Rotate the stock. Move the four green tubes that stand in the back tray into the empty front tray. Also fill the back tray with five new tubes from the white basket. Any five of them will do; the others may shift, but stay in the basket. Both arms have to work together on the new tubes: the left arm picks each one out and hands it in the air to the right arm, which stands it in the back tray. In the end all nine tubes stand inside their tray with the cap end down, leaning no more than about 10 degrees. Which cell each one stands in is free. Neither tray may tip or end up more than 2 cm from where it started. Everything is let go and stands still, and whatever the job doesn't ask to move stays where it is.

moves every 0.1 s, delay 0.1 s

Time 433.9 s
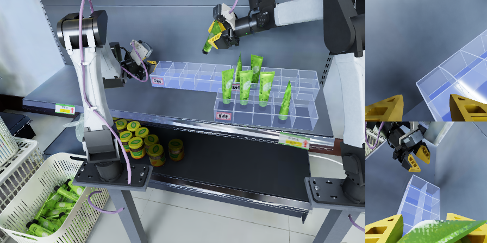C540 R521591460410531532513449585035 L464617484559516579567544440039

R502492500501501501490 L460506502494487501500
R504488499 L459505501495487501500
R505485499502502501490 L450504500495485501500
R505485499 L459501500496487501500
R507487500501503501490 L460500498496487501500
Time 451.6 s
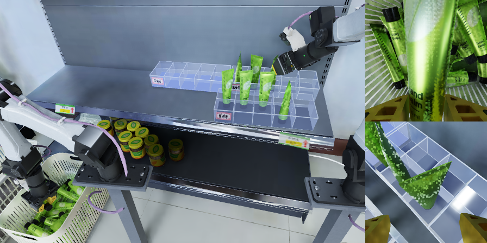C540 R582617448464567564588501548060 L359709384484599496553512584027

R493480512504499503500 L508482535508519495490
R492480512504499503500 L508478537507521496490
R491482511503499503500 L510476537507522496490
R491483510503499503500 L509479532506520496490
R490482511503499503500 L513477534506522496490
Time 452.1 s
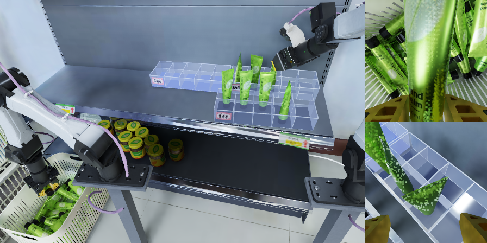C540 R581613450462565566587501549060 L360701398486599505572507569027

R489482511503498504500 L516476534505524496490
R489484510503498503500 L515480528505520496490
R487484511503498504500 L519478528505522495490
R486484511502498504500 L522477527504523494490
R484482512503497504500 L526473526505525493490
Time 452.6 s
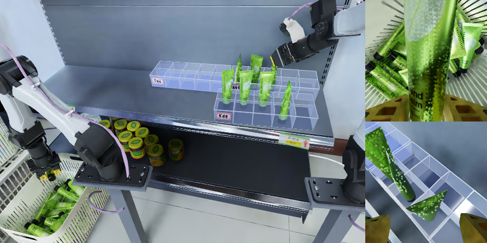C540 R579610451460563567587502550060 L363694408488599509585505553027

R483482513503497504500 L526469526506525493490
R481486512501496505500 L523465521508522494490
R480488512500496505500 L521464517510520494490
R479490512499496505500 L519461515512517494490
R477494511498496505500 L516458515514515495490
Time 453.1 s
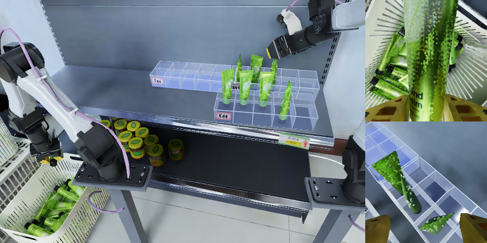C540 R575604453455558568585504553060 L367681416493598517595501532027

R475496510497495506500 L515456514515513495490
R473496510497495506500 L514456513516512496490
R470496511497494506500 L514459512516511496490
R468497511497494507500 L514462510516510496490
R464498510496493507500 L513467509515508496490
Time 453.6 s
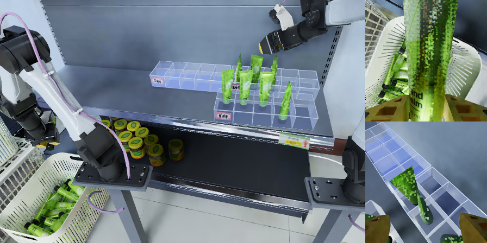C540 R567601455448557564581509558060 L369664421495595531598499519027

R463499510495493508500 L512469510514508497490
R460498510495492508500 L512471511513508498490
R459499509495492508500 L511473512512508498490
R458499508496491508500 L512474512512507499490
R457500507496491508500 L512475513511507499490
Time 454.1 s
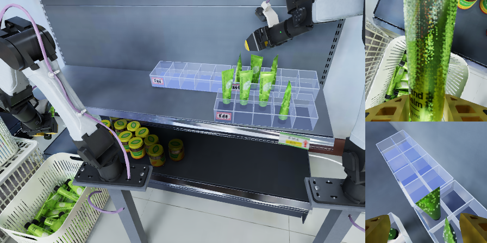C540 R555599457438554557574517565060 L371653424496591541599499514027

R457500506496491508500 L514474515512508500490
R456500506496491509500 L513471517512509501490
R456499506496491509500 L519470522512511501490
R455498506496491509500 L523469526512513501490
R457498505497491508500 L530470530512515500490
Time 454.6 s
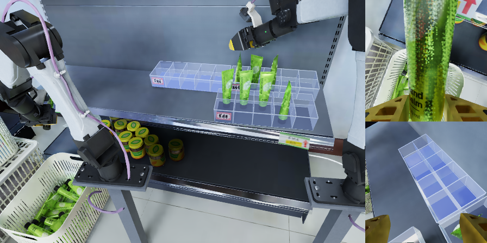C540 R539599457427551546564527572060 L374642429494587550600502508027

R458498504498491508500 L534471531512516500490
R466499504498493507500 L530478525511514499490
R468499504499493507500 L534481524510515498490
R468499505499494507500 L536482525509515497490
R467498505500494506500 L538483525509516497490
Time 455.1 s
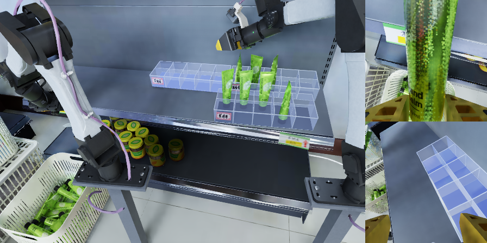C540 R530598456421548538557534575060 L382635437499583556600504496027

R465498504500493506500 L542482524509517497490
R464498503500492507500 L545483522509517496490
R466499503500493507500 L545484519508517496490
R467501502500493507500 L548485517507518495490
R467501501500493506500 L550486513507518494490
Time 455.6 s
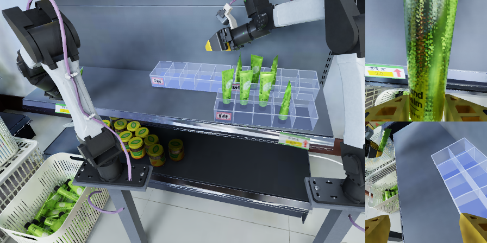C540 R520598454416544531549539578060 L397630445510580559598504479027

R466500501501493506500 L552487511507519493490
R465500501501493507500 L554487506506519491490
R466501500501492507500 L554487503506520491490
R466502500500492507500 L555487500506520490490
R473501502501494505500 L543490500505516491490
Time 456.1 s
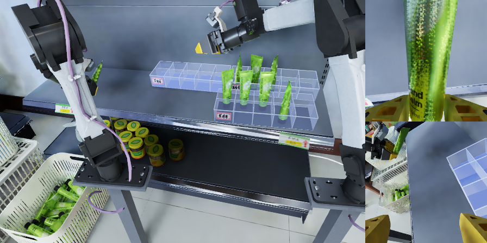C540 R511599452411541523541543581060 L414627448524578557592500461027

R473501500501494505500 L544490497505516490490
R472501499501494506500 L546490495505517489490
R468503498501493506500 L553488492505519488490
R473504500501494505500 L543488494505516489490
R472504498501494505500 L543488492505516488490
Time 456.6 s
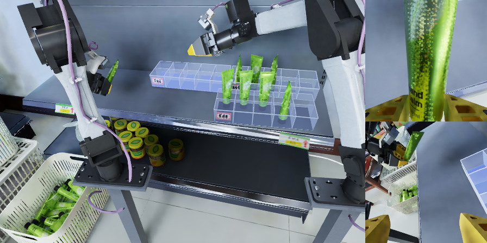C540 R504599450409537516533546582060 L428625447539576553584494446027

R472503498501494506500 L545489490505517488490
R469503497501493507500 L552488488505519486490
R467505495501492507500 L556487486505520485490
R468505494501492506500 L555486485506521484490
R471505495501493506500 L551486486506519485490
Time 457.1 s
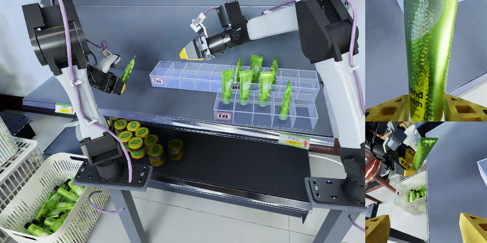C540 R497600447406533510526549584060 L444623444554571545572488432027

R474503496501494505500 L546486486506518485490
R477503497502494505500 L541486488506517486490
R479503498502495505500 L536486489505515486490
R481504499502496504500 L532487490505513487490
R483504500501497504500 L526489491504511488490
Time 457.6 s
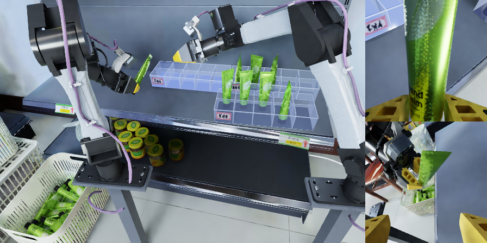C540 R491601444405530504519550585060 L457621441567565536558484420027

R483505500501497503500 L523489491504509489490
R483505500501497503500 L520489492504509490490
R483506500501496503500 L519490492504508490490
R484506500501496503500 L518489493504508490490
R484506500501497503500 L518489493504508490490
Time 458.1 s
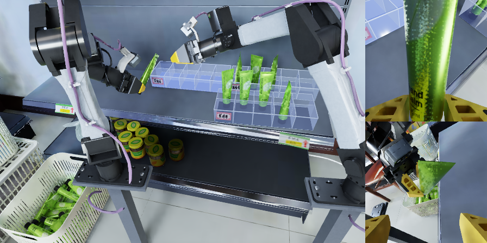C540 R489601443404529502517551585060 L462621439572562532551483416027

R484506500501497503500 L518489493504508490490
R485505500502497503500 L516490493503507490490
R486506501502498502500 L513490494503505491490
R488506502501498502500 L510491495502504491490
R488505502501498502500 L510491495502504492490
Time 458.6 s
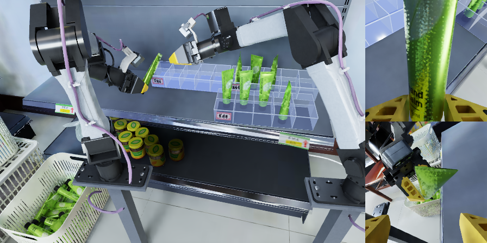C540 R488601442404528500515551585060 L465620438574560530548483414027

R488505502502498502500 L509491496503504492490
R488506502502498502500 L509491496503504492490
R491506501 L508492496502504492490
R494504500 L507493497502503494490
R498499501 L504495498501502495490
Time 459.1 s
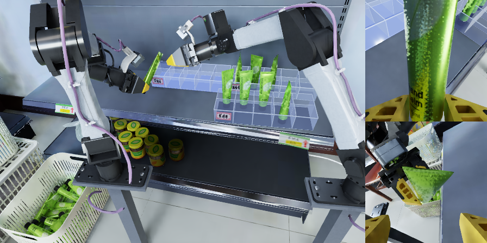C540 R486603442404527499513550585060 L466619437578556529545483412027

R499496502 L502497499
R500496501
hold
hold
R501502500 L499502500
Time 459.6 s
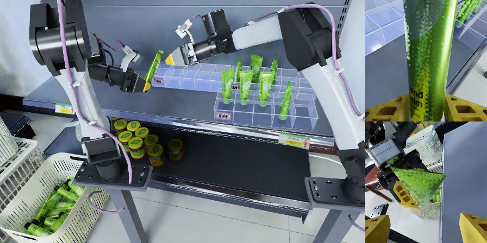C540 R485602443403526499512549586060 L468617437580553528542482411027

R501502500
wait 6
R488502498499501500500
R478502497499501501500
R474501497
R473501500501502502500
R477500504502504501500
R482499508503505501500
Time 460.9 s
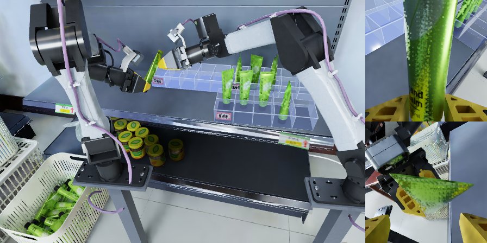C540 R477604439403525495509552585060 L468618437580553528542482411027

R485499509503505501500
R487499508502504500500
R488500508502504500500
R488500507502504500500
R489502506502504500500
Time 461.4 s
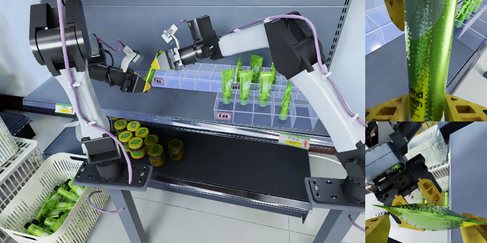C540 R473604440403524497510551585060 L468618437580553528542482411027

R489502505501504499500
R492501506501504500500
R494500506502504500500
R497500506502503500500
R497500506502503500500
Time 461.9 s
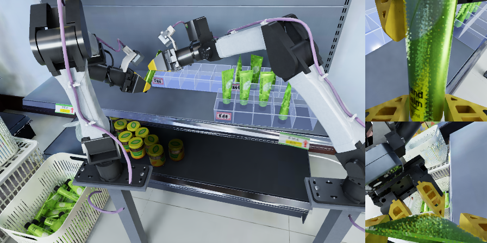C540 R471605440403524497510551585060 L468618437580553528543482411027

R497499506502503500500
R497499506502503500500
R498499505502503500500
R498499503
R499499502
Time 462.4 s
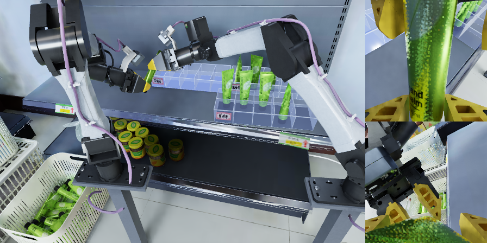C540 R470605441403524499512551585060 L468618437580553528543482411027

R499499501
hold
hold
hold
hold
R500500499500500500460
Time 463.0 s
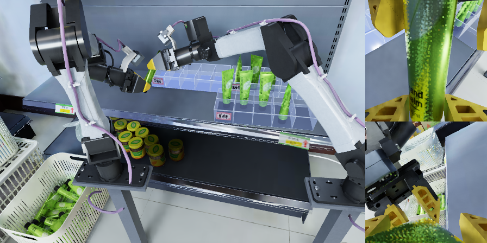C540 R470604442403524500513550586060 L468618437580553528543482411027

R500500499500500500460
R500501499500500500460
R500501499500499500463
R500501499500500500463
R500500499500500500463
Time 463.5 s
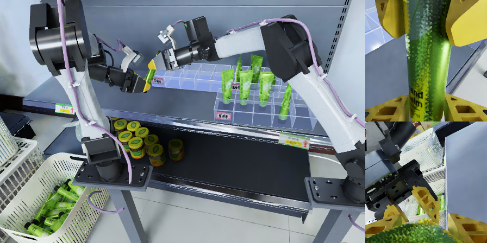C540 R470604442403524501513550586038 L468618437580553528543482411027

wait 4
L500500500500500500514
L500500500500500500512
L500500500500500500511
hold
R502501500
R502502501
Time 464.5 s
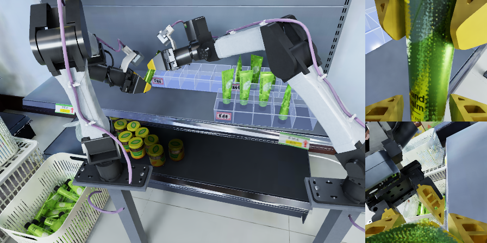C540 R469604441403524500512549586038 L468618437580553528543482412038

R502501501 L498499500
R502499501 L497498499
R501499501 L492494498
L487491496
R501498501 L481488494500500501500
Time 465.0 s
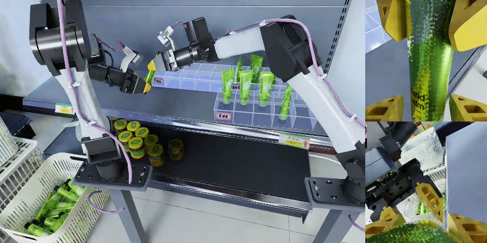C540 R470605441403524500513550586038 L467618436580553528543481412038

R501497501 L478485494
R507483503502501501490 L477492495499499502500
R512469504504503502490 L476500496497497503500
R515460505505504502490 L478505496496497504500
R524454510506507502490 L472512500496494507500
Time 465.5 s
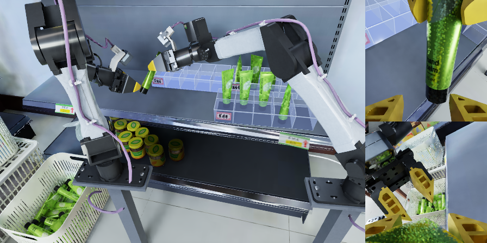C540 R470605441403525501513550586038 L458617436578555531548480414038

R530448515507509502490 L466518504495492509500
R533451516507510501490 L464521506495491510500
R536458516506510499490 L460521510497490511500
R538466515504511497490 L457519514499488513500
R538471514503511496490 L454517516500487513500
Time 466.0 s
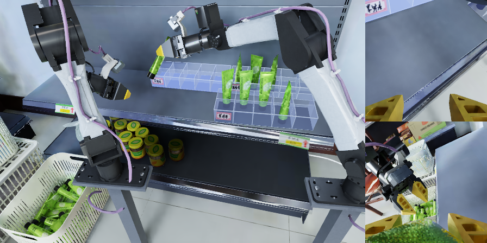C540 R479594447404523512522546586038 L447625436569564534559478422038

R539473513504511496490 L452514517501486514500
R541472512504512496490 L449512518502486513500
R541473511504512496490 L448509519503485514500
R542471511505512496490 L446506519504485514500
R543471511506512496490 L444502520504485514500
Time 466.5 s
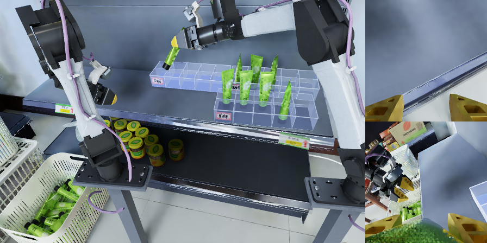C540 R492590453408528526536543583038 L431631440554572544573486434038

R544472510505512496490 L442500520505485514500
R532476506504509497490 L456498517504489511500
R532477505504509496490 L456498514504489511500
R535479503504509496490 L453498513504488511500
R541480503504511495490 L444499513505485512500
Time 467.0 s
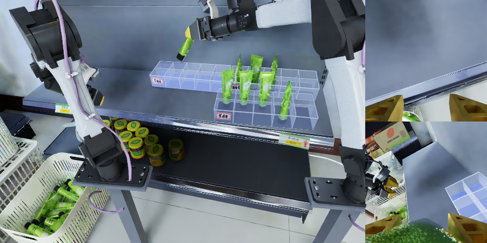C540 R505586458413531539549539578038 L415634443537577552584496446038

R535478503504509496490 L453497512505488510500
R535478502504509496490 L453498511504488510500
R536481499504509495490 L450499509504487510500
R541484497502510494490 L442501508504484511500
R534483498502508496490 L452499507504487510500
